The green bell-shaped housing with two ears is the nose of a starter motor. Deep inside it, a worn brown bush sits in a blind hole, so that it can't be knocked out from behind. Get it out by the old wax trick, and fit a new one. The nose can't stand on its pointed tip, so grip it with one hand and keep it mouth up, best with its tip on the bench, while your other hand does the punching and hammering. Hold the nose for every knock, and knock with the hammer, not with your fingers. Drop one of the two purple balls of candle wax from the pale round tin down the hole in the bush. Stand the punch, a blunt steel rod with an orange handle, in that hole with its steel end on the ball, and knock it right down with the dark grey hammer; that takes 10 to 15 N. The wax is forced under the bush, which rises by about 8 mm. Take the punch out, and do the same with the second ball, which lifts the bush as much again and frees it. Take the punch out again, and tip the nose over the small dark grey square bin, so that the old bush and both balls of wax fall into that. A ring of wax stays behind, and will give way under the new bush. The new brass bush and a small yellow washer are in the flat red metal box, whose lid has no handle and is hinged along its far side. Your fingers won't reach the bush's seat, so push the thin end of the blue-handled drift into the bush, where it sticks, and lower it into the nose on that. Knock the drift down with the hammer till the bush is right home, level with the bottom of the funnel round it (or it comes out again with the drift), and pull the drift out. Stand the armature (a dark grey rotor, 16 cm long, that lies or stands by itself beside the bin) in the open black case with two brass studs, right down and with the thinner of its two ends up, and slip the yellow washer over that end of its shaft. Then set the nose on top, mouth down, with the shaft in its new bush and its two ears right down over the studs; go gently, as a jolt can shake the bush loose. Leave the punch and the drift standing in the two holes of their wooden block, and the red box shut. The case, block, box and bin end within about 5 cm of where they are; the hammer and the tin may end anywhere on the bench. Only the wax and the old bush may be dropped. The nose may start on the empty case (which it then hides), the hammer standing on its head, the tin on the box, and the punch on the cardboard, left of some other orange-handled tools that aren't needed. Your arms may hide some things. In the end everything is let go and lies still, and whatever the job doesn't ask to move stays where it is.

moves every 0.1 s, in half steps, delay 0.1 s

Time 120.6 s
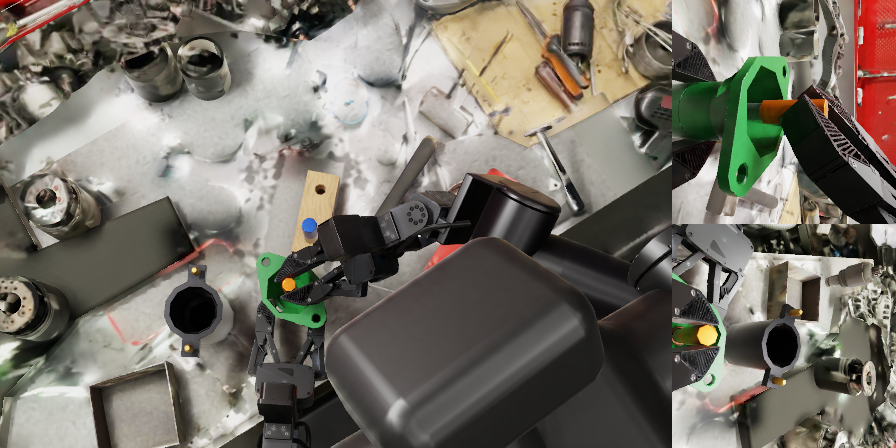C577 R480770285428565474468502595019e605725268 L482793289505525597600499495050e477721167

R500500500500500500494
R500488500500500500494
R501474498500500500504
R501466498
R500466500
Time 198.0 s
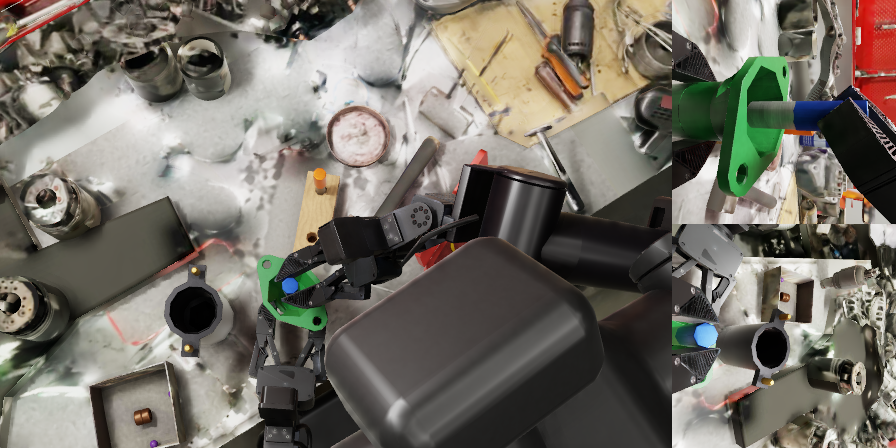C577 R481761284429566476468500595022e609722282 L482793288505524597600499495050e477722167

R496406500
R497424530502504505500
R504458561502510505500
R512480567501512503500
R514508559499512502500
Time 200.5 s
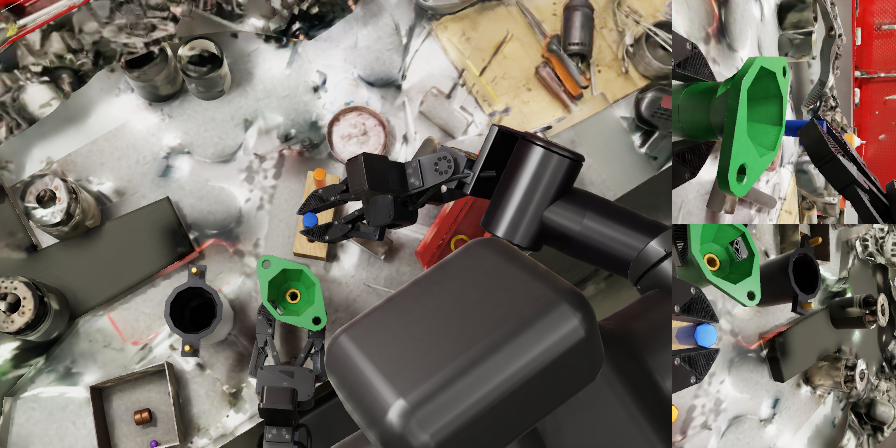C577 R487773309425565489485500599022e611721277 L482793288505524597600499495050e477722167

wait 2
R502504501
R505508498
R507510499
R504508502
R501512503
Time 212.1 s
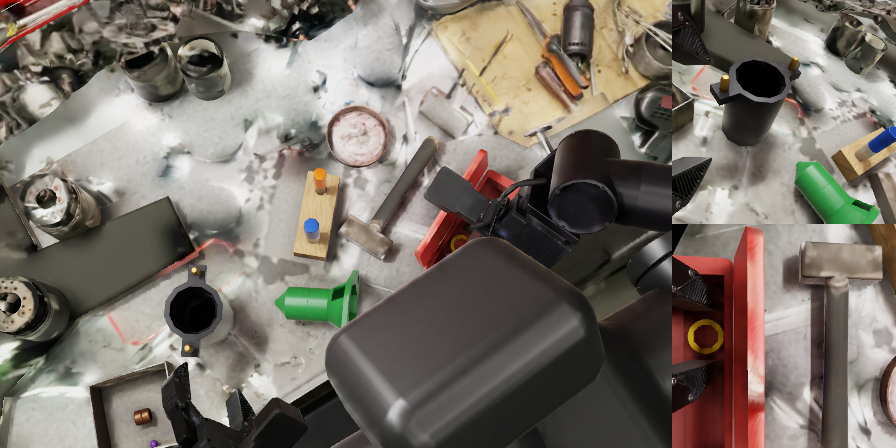C577 R547805307483598510553501585046e628703290 L452772254474570566575558468082e458685140

L449492450515468492500
L448490452517468493500
L449492455517468493500
L449494455517468493500
L450492458519468494500
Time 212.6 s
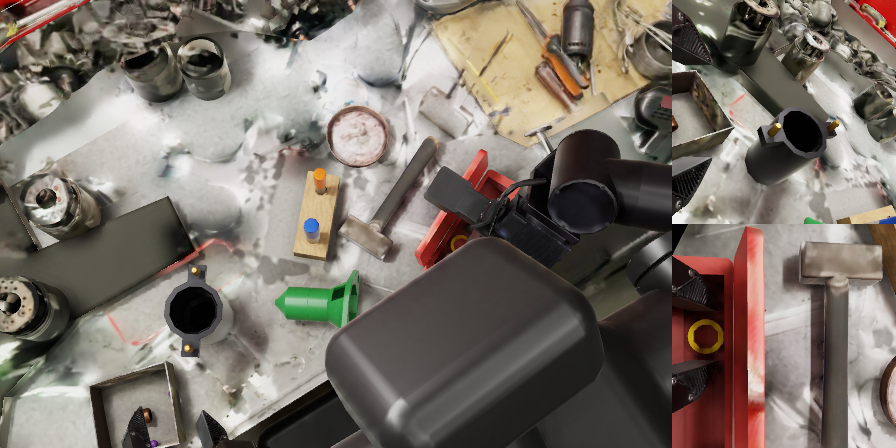C577 R547805307483598510553501585046e628703290 L440769243460561568585553502082e472674134

L450494458519468494500
L450494458517468493500
L451496460517468493500
L452496463520468492500e549510506
L452496463522468493500
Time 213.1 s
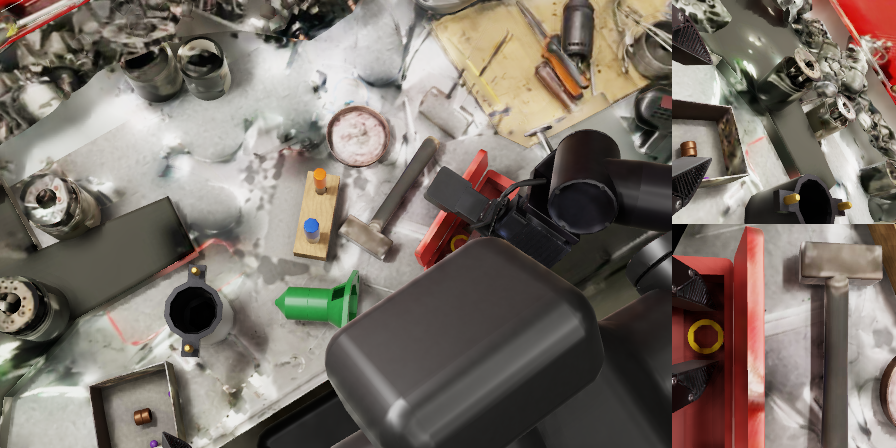C577 R547805307483598510553501585046e628703290 L428768232445553564583543536082e483673133

L449496464521468495500
L449500464519470494500
L450500467520470492500
L452502467522468493500
L452502470522470493500e497524505
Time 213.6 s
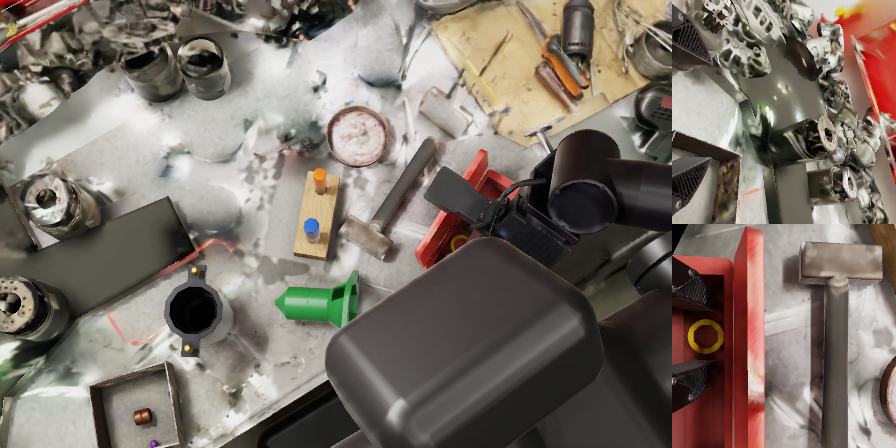C577 R547805307483598510553501585046e628703290 L416769221431547555570528566082e491678136

L451504469522470493500e486522504
L455506474519472494500
L461508475519474494500
L464506478516476495500
L468506483514482496500e478516502
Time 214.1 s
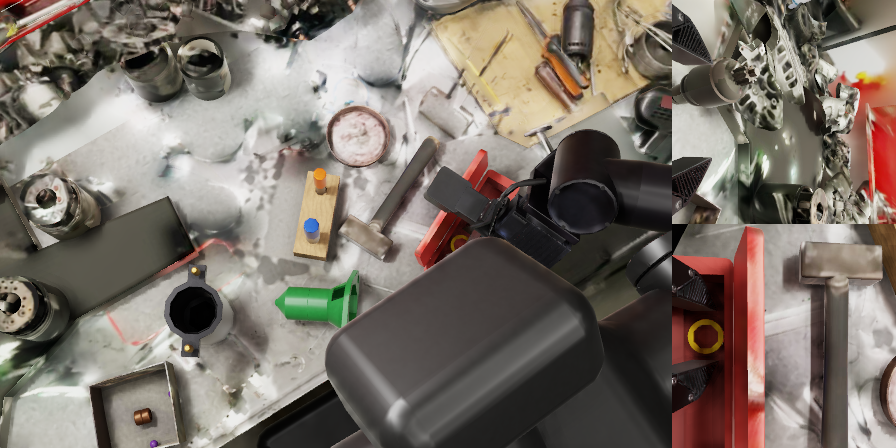C577 R547805307483598510553501585046e628703290 L405771212421544542551511585082e492683137

L480498496509490500500e466506496
L487502502505496498500
L487504500508492498500
L485502499507492499500
L487500500507494499500e484506500
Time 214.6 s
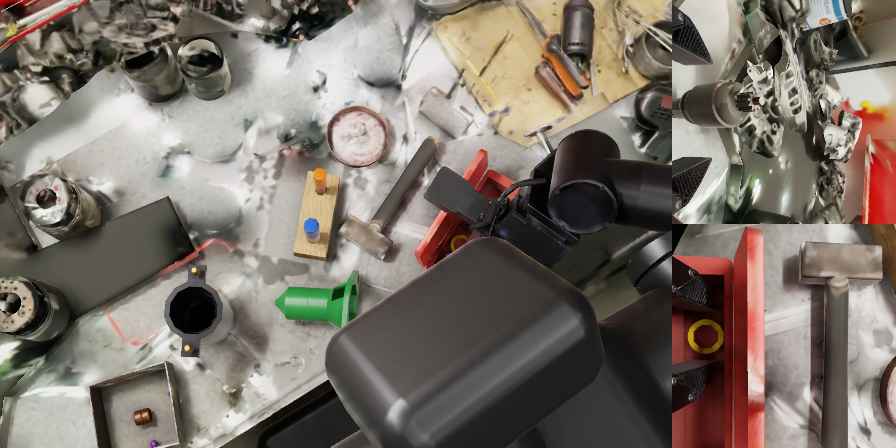C577 R547805307483598510553501585046e628703290 L401772208417543537543504590082e489685138

L488498501505494498500e479502498
L492500502503496499500
L492500502504496500500
L488500501507496499500
L492500502e487504500
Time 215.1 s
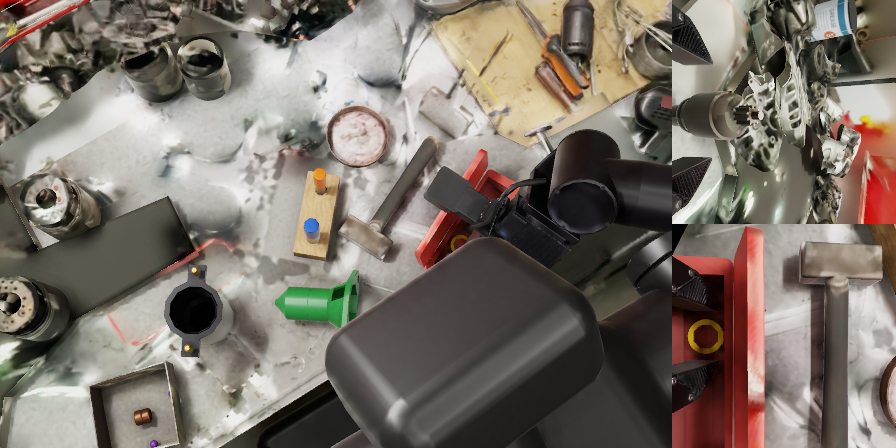C577 R547805307483598510553501585046e628703290 L399773207416543534538501593082e487686138

L494496506e485500499
L500498509
L501498507
L499498506
L499496506
L499496506
L499496506
L499496506
L499498506
L499498506
L498498504
L498498504
L500498504
L500498504
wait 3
L481510515
L468518526
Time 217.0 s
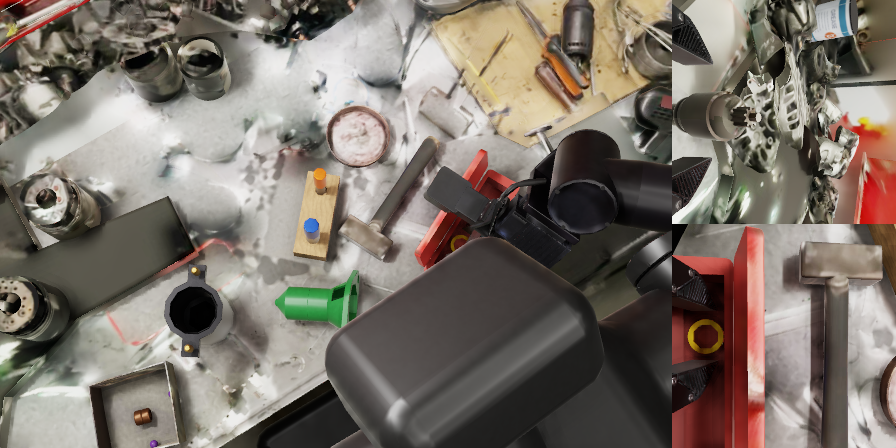C577 R547805307483598510553501585046e628703290 L397774208416542534538499593082e485688138

L468512526
L470508518
L472510510
L475510509
L485506508
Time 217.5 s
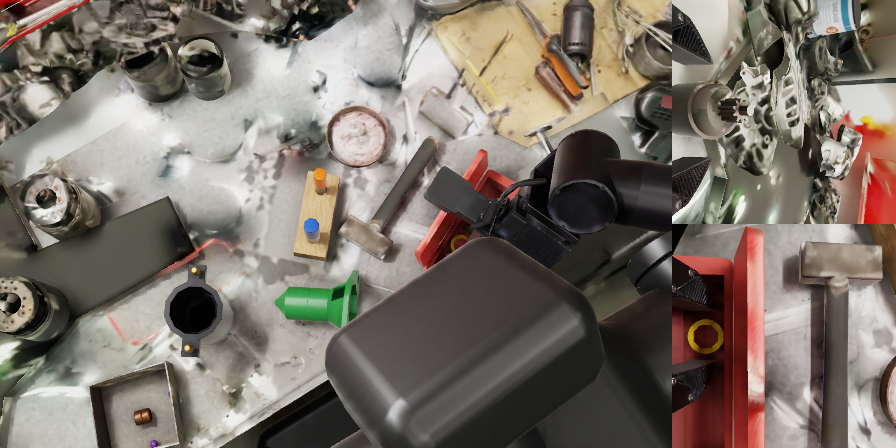C577 R547805307483598510553501585046e628703290 L391777212416542534537499593082e481693140

L486504506
L486504506
L486504506
L486504504
L486506504
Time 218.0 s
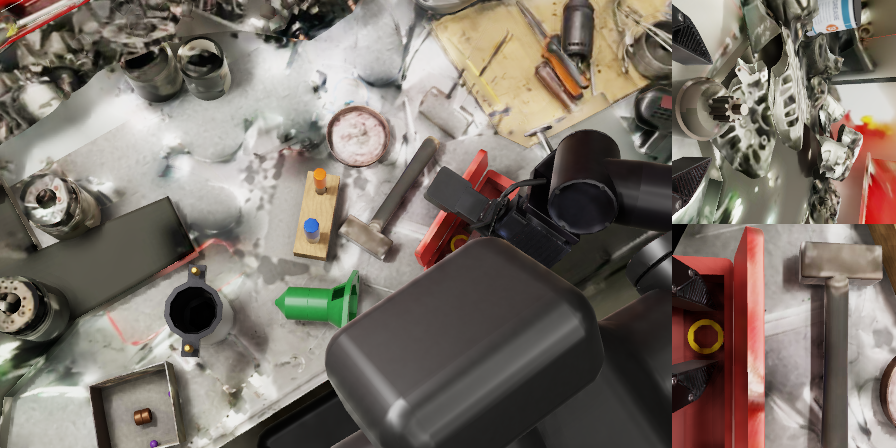C577 R547805307483598510553501585046e628703290 L388778213416542534538499593082e479695141

L488504505
L488504505
L492502502
L495500502
hold
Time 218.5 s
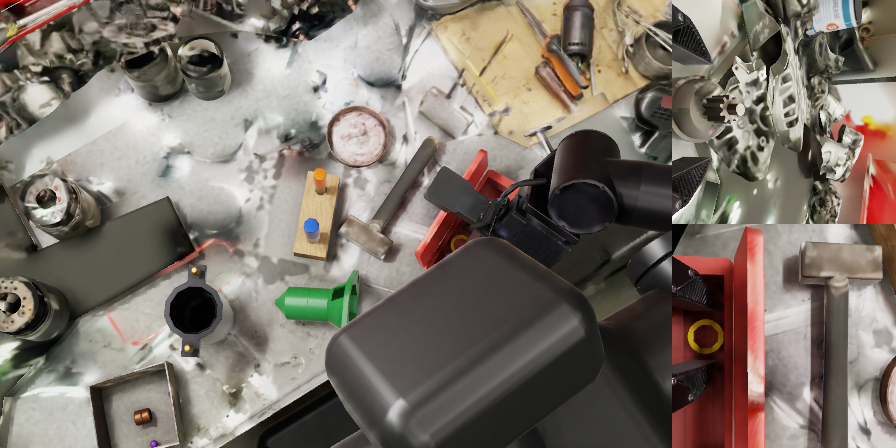C577 R547805307483598510553501585046e628703290 L386779214416542534538499593082e478696142

hold
R499500502502500501460 L498500499500498500460
R499500502502500501460 L500500500500498500460
R502500501500502500464 L500500500500500500460
R504500500500502500469 L502500501500500500460
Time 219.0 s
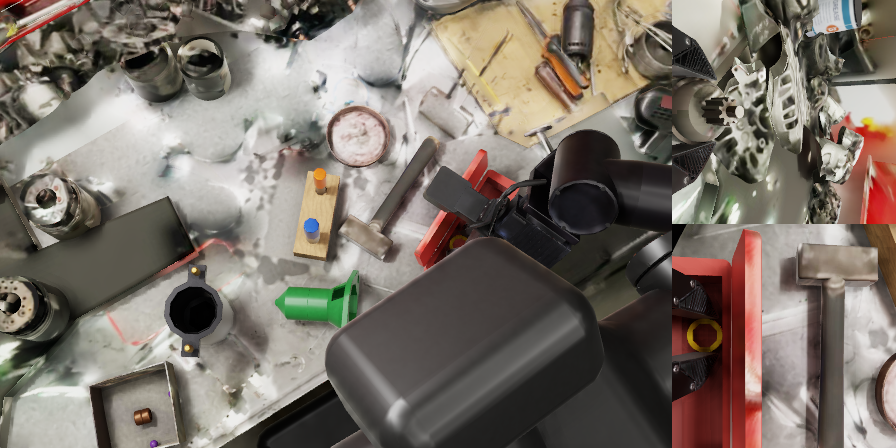C577 R546804308482598511553501585032e628703290 L386779214416542534537499593056e478696142

R504502500500500500469 L502500501500500500460
R504502500500500500469 L502500501500500500460
R504502500
R504502500
R504502500
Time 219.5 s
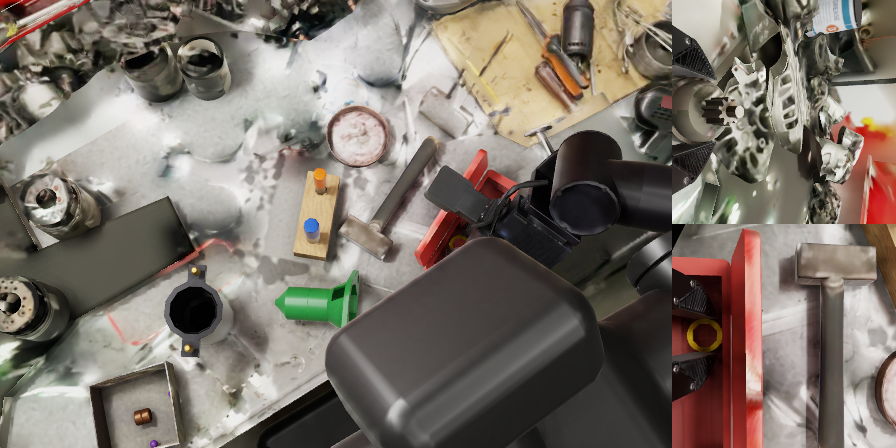C577 R546804308482598511554501584032e629703290 L386779214416542534537499593056e478696142

R504502500
R504502500
R504502500
R504480500 L502472505500502500490
R504458500 L503442511500504500490
R501450503500496500490 L505434532501514503490
R498456504 L509442555502522505490
R497458505502496501490 L519454562501524503490
R497470505 L509464543501516503490e492486494
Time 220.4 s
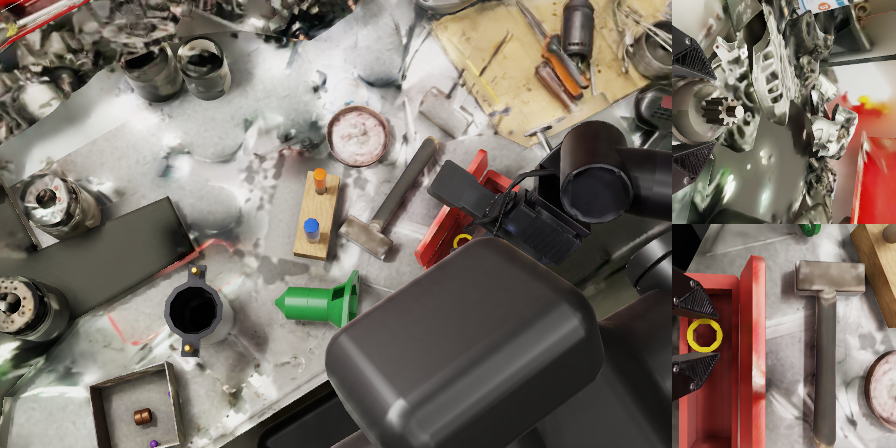C577 R546794307482598509553502585032e631699292 L391769222421544543548500588056e475688138

R491464500503490504490 L508464545503516504490e493488496
R483450493502482508490 L515460553503520504490
R477438497503478511490 L520454569503526504490
R487458502503486506490 L510464549503518504490
R480470503503486506490 L512464545503518504490
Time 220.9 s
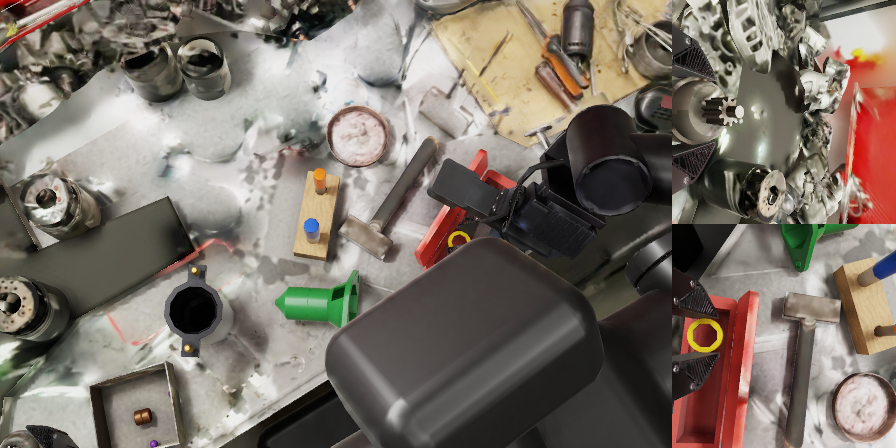C577 R542783306475596508542503591032e632694296 L396763235429544556562499579056e470684137

R469470499501480507490 L524462553503522504490
R462466503502478508490 L529452565504526502490e479484498
R472476506503486506490 L517464545504518502490e489490499
R469482504502486508490 L517462541504516505490
R461482502502480510490 L528460549503522504490
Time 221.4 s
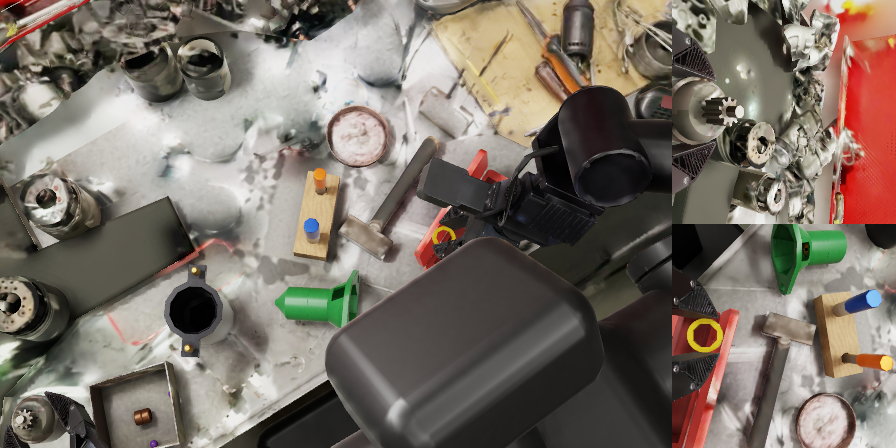C577 R535777305468595504527505596032e630694300 L403758245440544567574500567056e465681136

R453478502502478510490 L538452561504526502490
R469484504502488505490 L521464541504516502490
R468486505503488506490 L524468540504518502490
R458484502502480508490 L534464547502524501490
R451480503502478510490 L543454559504528502490e478490502
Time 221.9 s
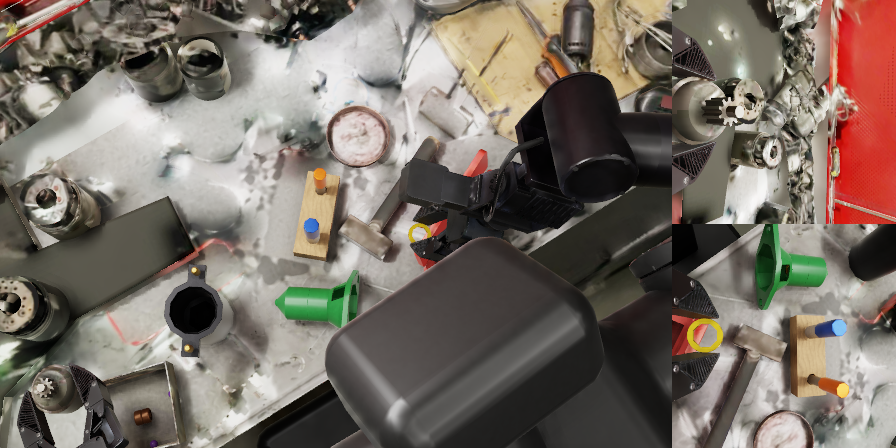C577 R525774305461592499511505599032e626696303 L412751257455544577586499551056e459677136

R469486504502486508490e489492521 L525466538504516505490e493498501
R467486503502484508490e488490523 L524468536505516503490
R458484502502478508490 L539468546504524502490
R453480507504480509490 L544464549504526502490
R449480507503478511490 L549470544504528502490
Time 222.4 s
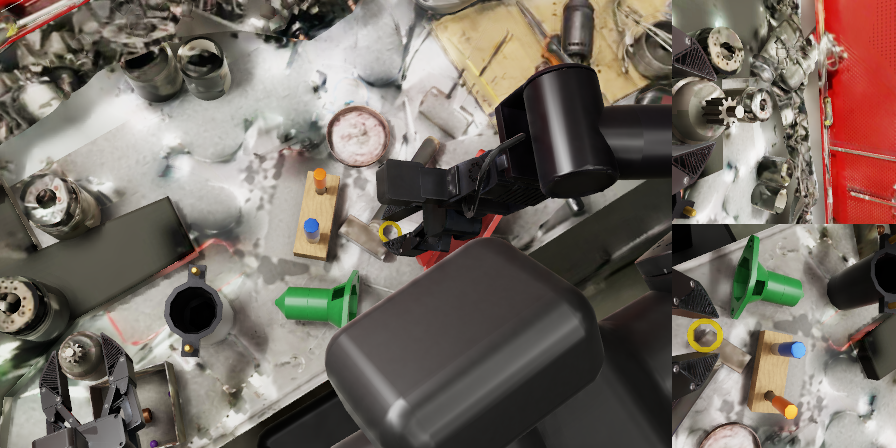C577 R514770306454589493493504600032e621696309 L422746266470544585594499534056e453675138

R443480506502474513490 L555474545504532502490e474500511
R454484505502480510490 L544478537504526502490e482504508
R454482505502480510490 L542476536506526501490
R444478504503474511490 L555480541505532503490
R457484504502480508490 L542482532504524502490
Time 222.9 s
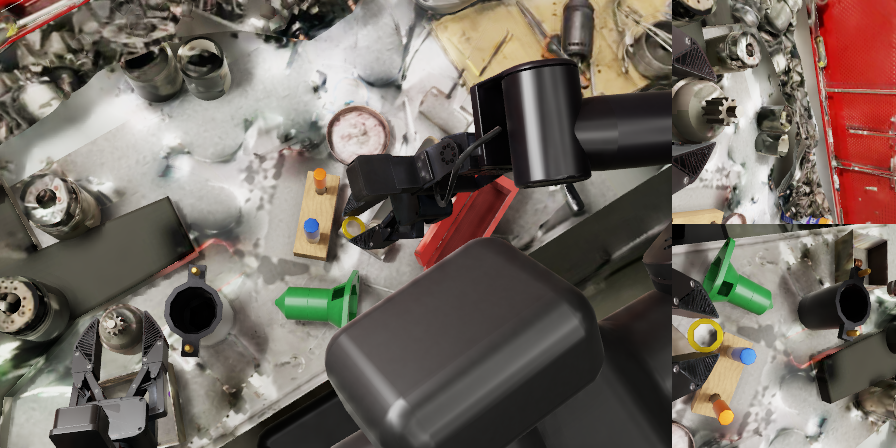C577 R500765306448584483471501596032e615696314 L436744275493544590600499508056e446675140

R482492504501492503490 L538484527504522500490
R497500505 L540484528504524500490
L538484527504522502490
L531486523504516502490e484512512
L522496518504512500490e490516510
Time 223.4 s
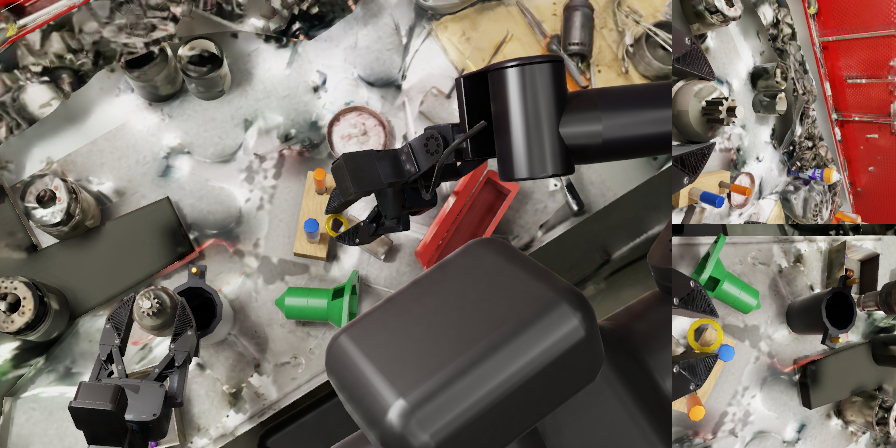C577 R498764306448583482468500595032e612696316 L446744279509544589600499490056e439675144

L514498516506508501490
L507500513504506500490
L507496513504504500490
L507494513504504500490
L505494512504504500490
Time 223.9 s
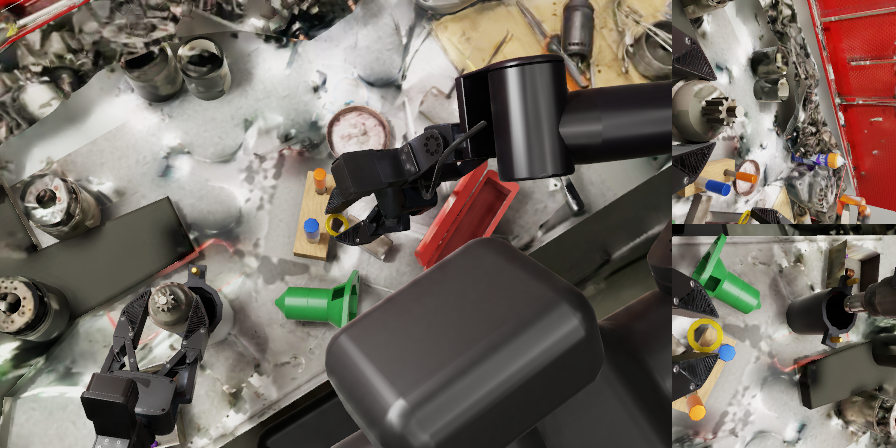C577 R498764306448583482468500595032e612696316 L448747280513544589599499486056e437678146

L505494512504504500490
L507494513504504500490
L505492512504504500490
L502488510
L500486509
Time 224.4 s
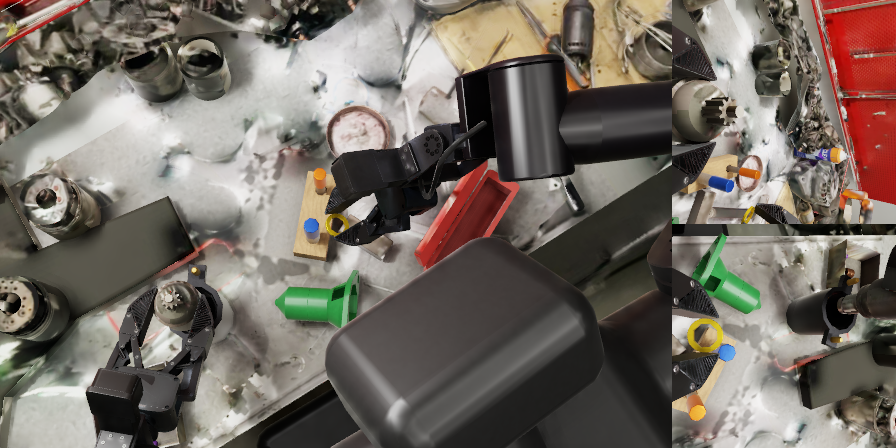C577 R498764306448583482468500595032e612696316 L449749281516544588599499483056e435679148

L501484507
L501484507
L501484507
L500484509
L500484509
L501490507
L502490505
L502490505
L500490504
L500490504
L500490504
L502490505
L502490505
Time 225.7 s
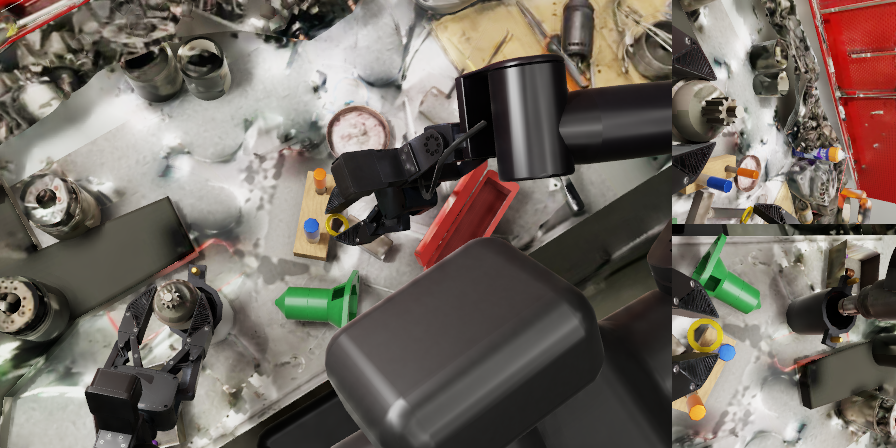C577 R498764306448583482468500595032e612696316 L449748281516543589599499483056e435679148

L500494504
L500494504
L500494504
L501494503
L501494503
L501494503
L501494503
L501494503
L499496502
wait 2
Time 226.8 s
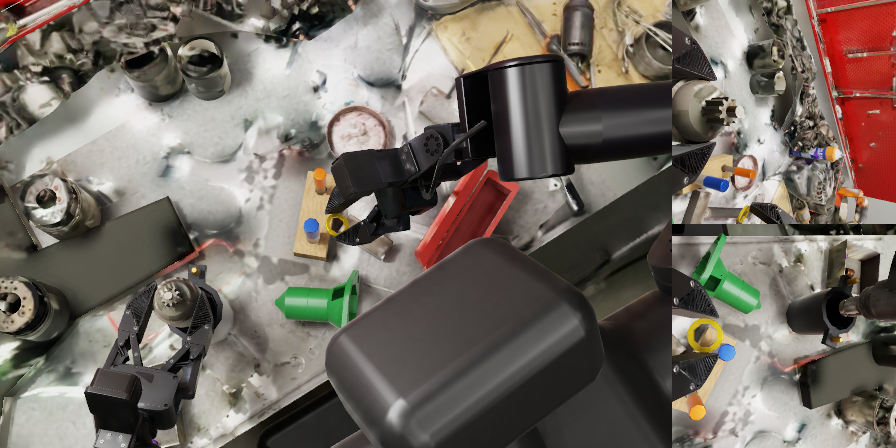C577 R498764306448583482468500595032e612696316 L449747282516542589598499483056e435680149

hold
L499516502
L500534504
L498546504
L497542505
L498540504
L498540504e520538504
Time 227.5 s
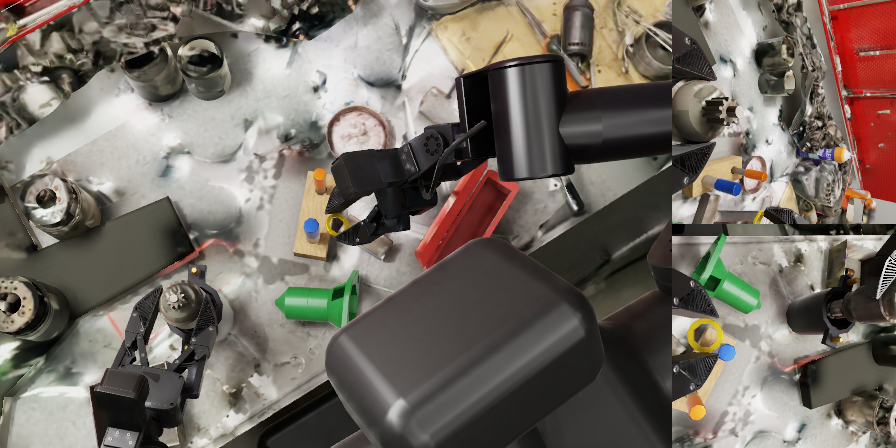C577 R498764306448583482468500595032e612696316 L449757282516543589598499483056e435685151

L498540504e525540504
L495540504
L498536504
L500532504
L500526504
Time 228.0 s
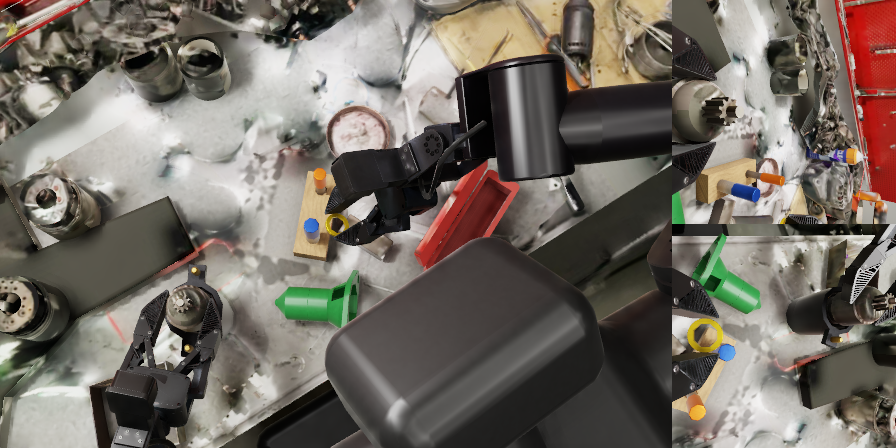C577 R498764306448583482468500595032e612696316 L449767282516542589598499483056e439692152

L499514502
L502510501
L502512501
L502516501
L501514503
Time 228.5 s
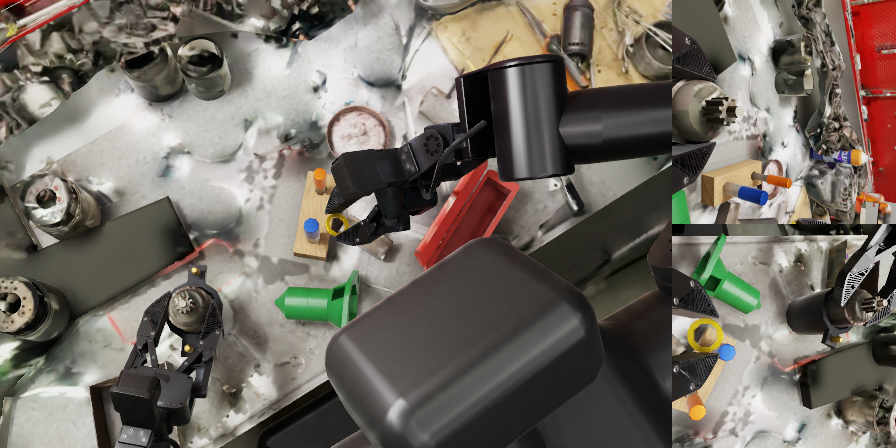C577 R498764306448583482468500595032e612696316 L449771282516542589599499483056e441696153

L502512501
L500512500
L502510501
L502506501
hold
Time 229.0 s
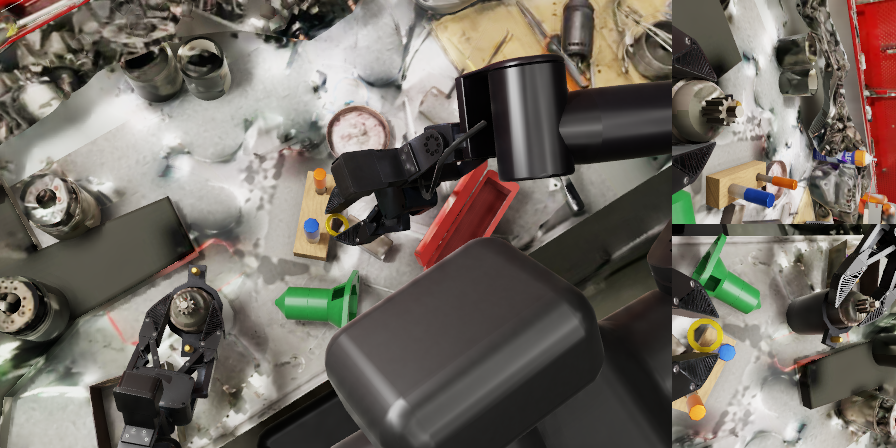C577 R498764306448583482468500595032e612696316 L449773282516542589599499483056e442697154

hold
hold
R496498498 L502500501500500500523
R493496496 L502500501500500500523
R485490490 L500502500500500500520
R478488486499498502490 L498514492497498501509
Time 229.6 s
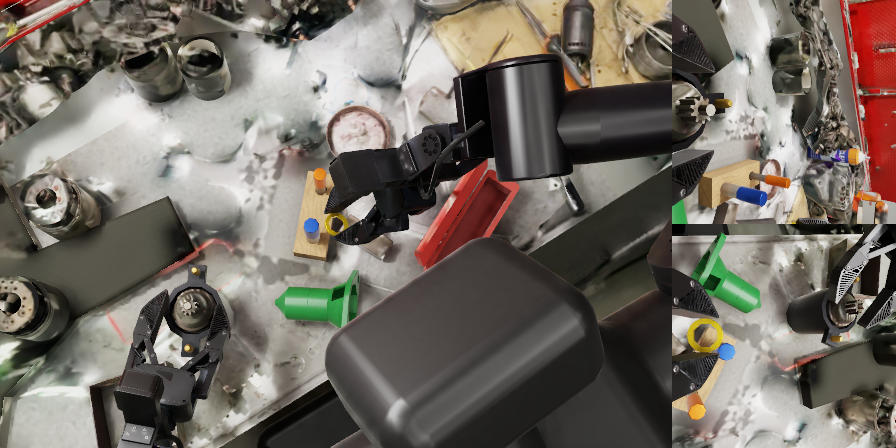C577 R497764306448584482468500595032e610697317 L450771283516540590598499483076e442697154

R469482481 L498514492
R464480478499496502490 L498514490
R457478475499494502490 L496490473
R459480476 L493466458
R459482476499496502490 L494460447494502499500
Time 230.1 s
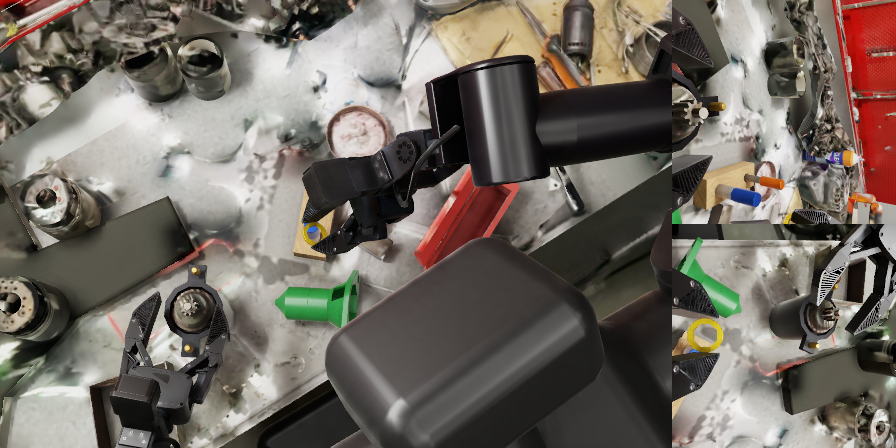C577 R488760301448583480465501594032e601701318 L448765281515539591599500484078e440693152

R450480471501494503490 L494478438491516500500
R441480466499494502490 L491494432493528501500
R458484473 L489510449493518501500e490466493
R457488475499494502490 L484528453492518502500e494486499
R446490469500494500490e431500511 L484530453493526501500
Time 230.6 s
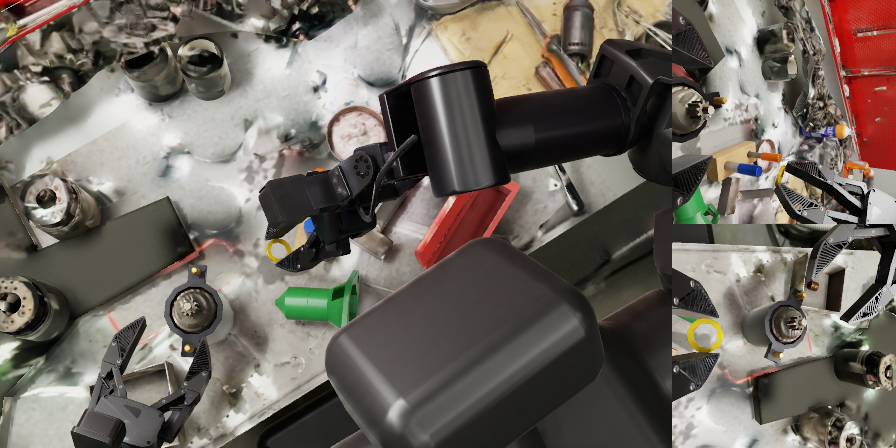C577 R477756295448583478461501592032e586705320 L448758270532539586594500466078e434681150

R452490472e442496512 L479530464495520502500
R451492476502494501490 L479530466496520503500
R444498468500492500490 L484538458495528502500
R454498471 L481536467495520502500
R454502471500496500490 L478534470495520502500
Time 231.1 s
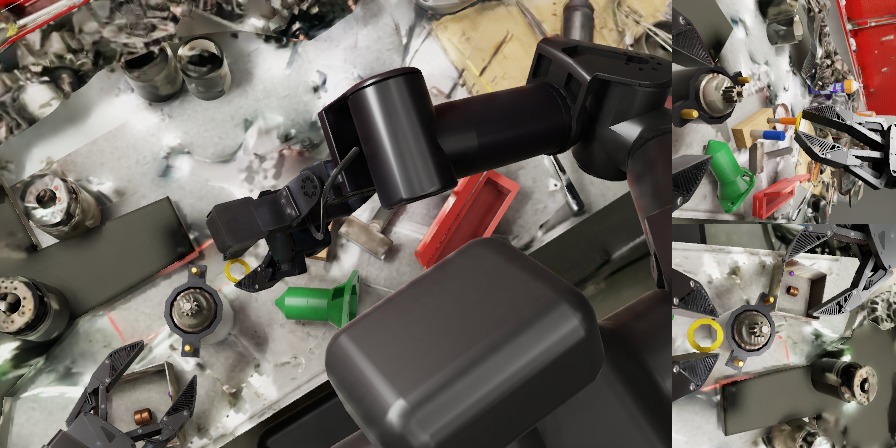C577 R464754287449582475457501590032e571705321 L444764262550540577584500446078e430683154

R446506469500494500490 L482538461496526500500
R455506469500494500490e453484507 L477536472496520503500e499534520
R464510478500496500490e466480509 L478532477496518503500
R467514485 L481532472497520501500
R473516483500496500490 L480532474497518501500
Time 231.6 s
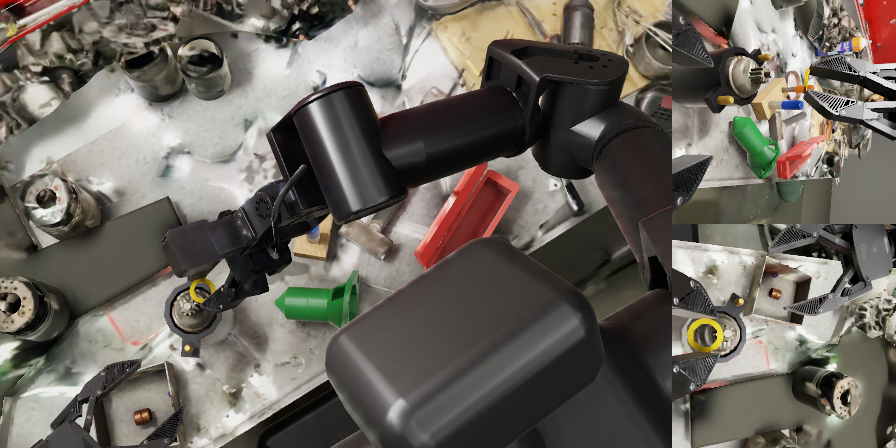C577 R453756281450582473454501589032e561704320 L442770253566541563569500428078e429689159

R483510489 L484522487497510501500
R490510493 L488518489497508501500
R492510494 L492520482497510501500
R493512492e495486509 L491522484497508501500
R495510493e494484511 L490518488496506500500
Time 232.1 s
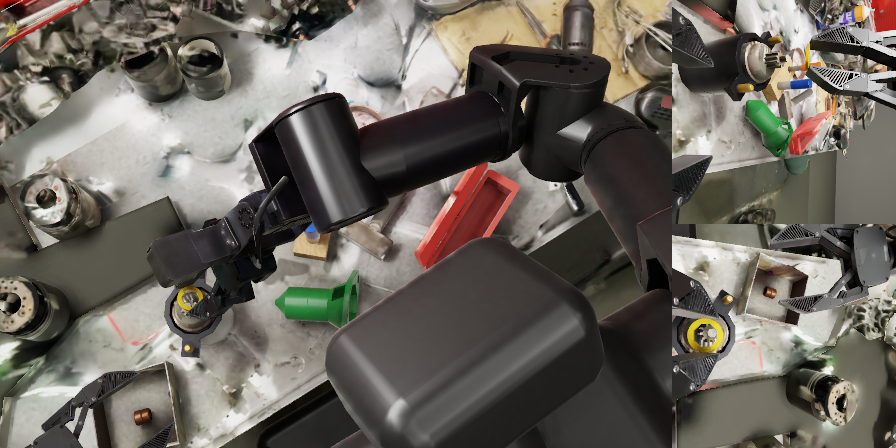C577 R450758279450582472453501588032e558703320 L440773249572541555560501420078e429696163

R496510503 L492516489496506500500
R498508499 L493514487497506501500
R497508496 L493516487496506498500
R494508494 L494516486496506498500
R497506494 L494512494
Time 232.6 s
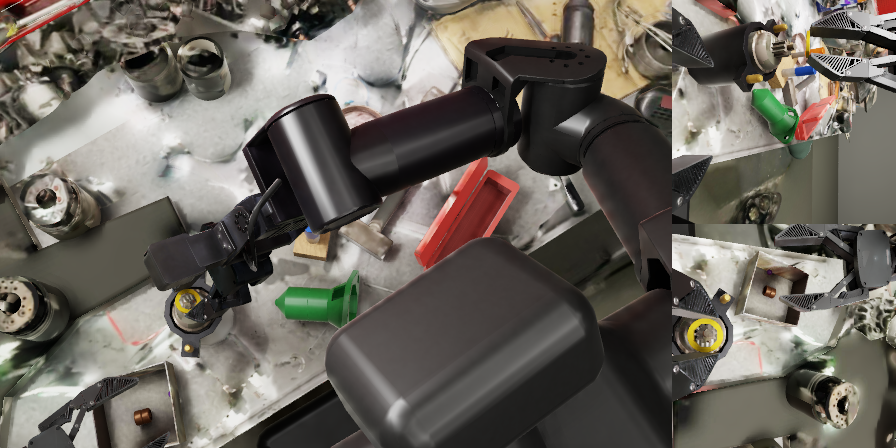C577 R449760279450582473453500588032e557701321 L439775247576541550554501416078e429699166

R500504496e499492506 L496510495
Re501492507 L498508495
L499508493
L499510493
L499510493
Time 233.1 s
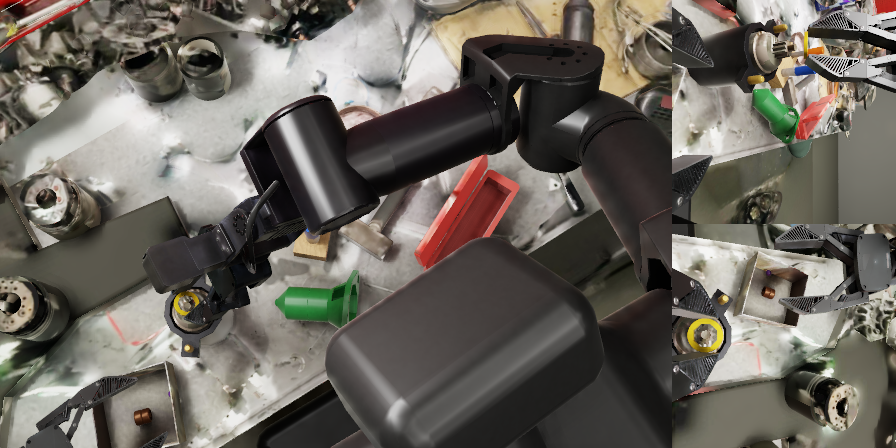C577 R449760279450582473452501588032e556701321 L439775247576541550554502416078e429700167

L499508493
L501508494
L501508494
L499510493494498499500
L498510492494498499500
L498510492
L499510493
L499510493
R498504499 L499510493
R497508496 L499510493
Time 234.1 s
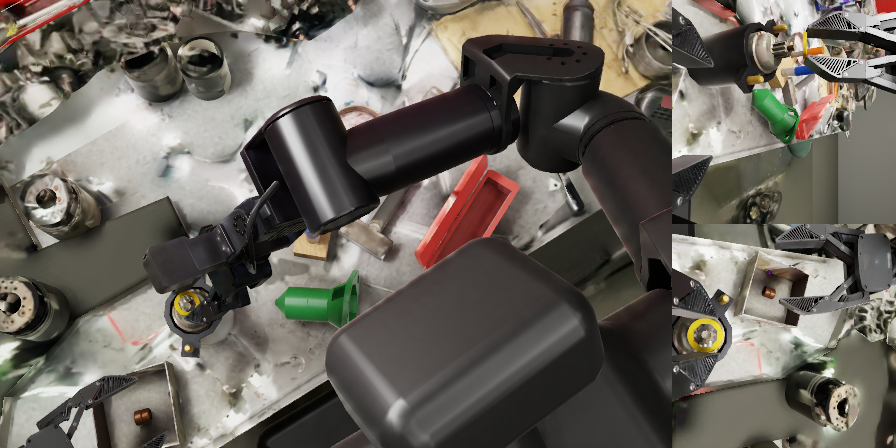C577 R449761279450582473453501588032e556701321 L439775247576541550554501416078e429700167

R497510496 L499510493
R497508496 L499506493
R499514497 L498504495
R499518497 L499502497
R502518496
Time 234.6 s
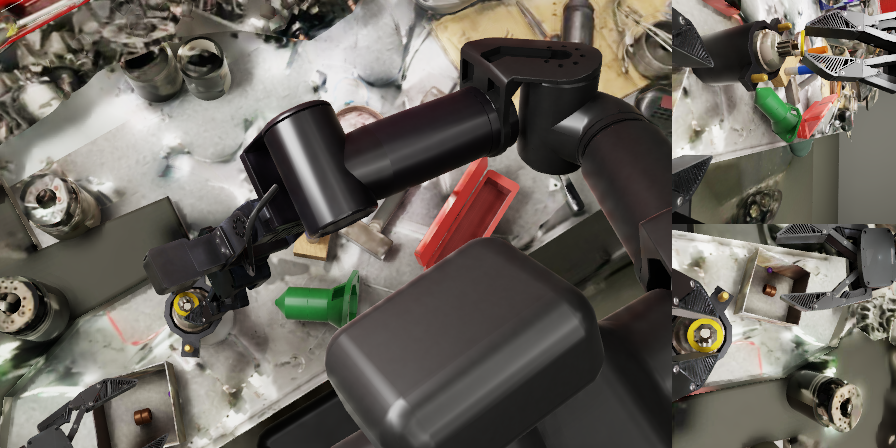C577 R448764279450582473453500588032e556701321 L439776246576542549554500416078e429700167

R501512498
R501510498
R501512498
R501514498
R503514499
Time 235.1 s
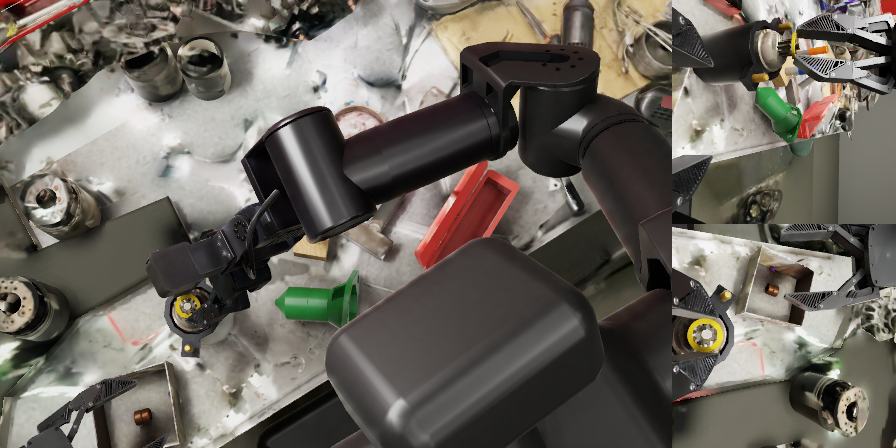C577 R448766278450582473453500588032e557702320 L439776246576542549555499416078e429700167

R503512499
R501508498
Re500494504
Re499492506
hold
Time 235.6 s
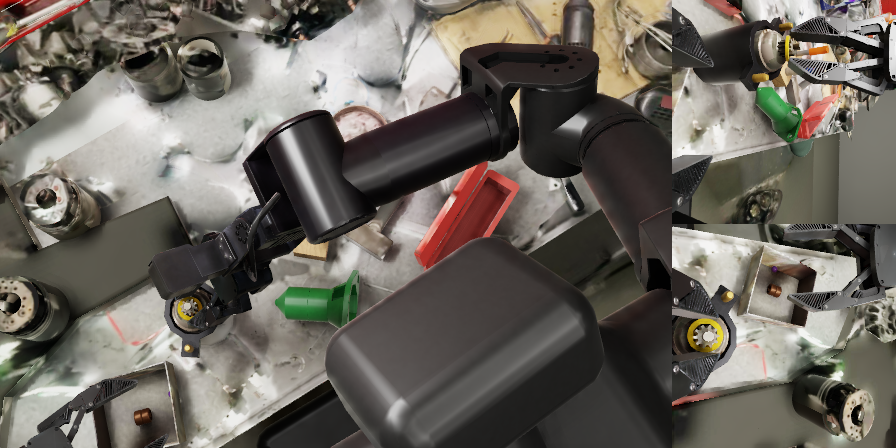C577 R448768278450582472453501588032e557702321 L439776246576542549555499416078e429700167

hold
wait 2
R500498500500498500515
R500498500500498500515
R499500502502500501513
R502500501502500501506
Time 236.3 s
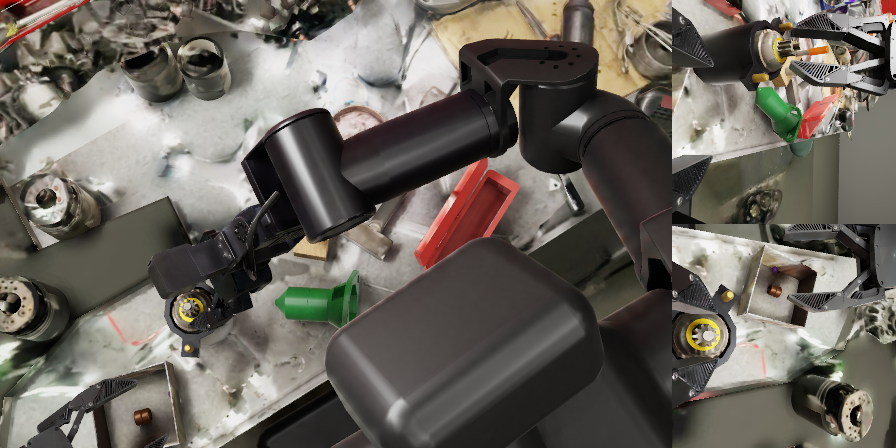C577 R448768278450582473452500588044e557701321 L439776246576542549555499416078e429700167

R500494500
R501490498
R510454503496502503500
R519422508493504505500
R533434522486506513500
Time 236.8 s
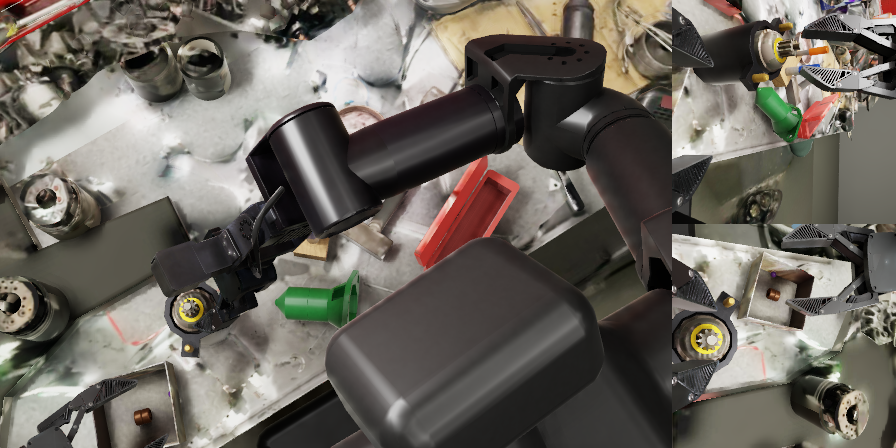C577 R451760279449581471453502588045e562700323 L439776246576542549555499416078e429700167

R550462529483508516500
R565486530483510511500
R562486524484508514500
R566490524485506515500
R571496529488506514500
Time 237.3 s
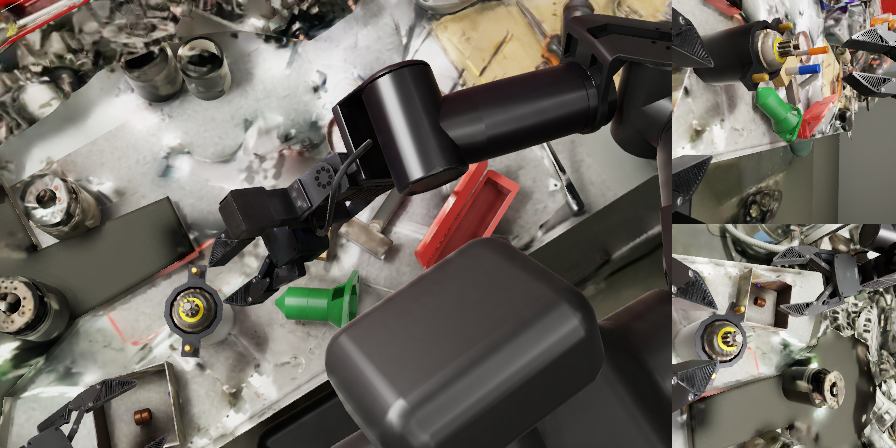C577 R465753286436567464458509590045e586698324 L439776246576542549555499416078e429700167

R545498517494504508500
R546502516496502507500
R555496520495498513500
R573506530493500512500
R548508516494502506500
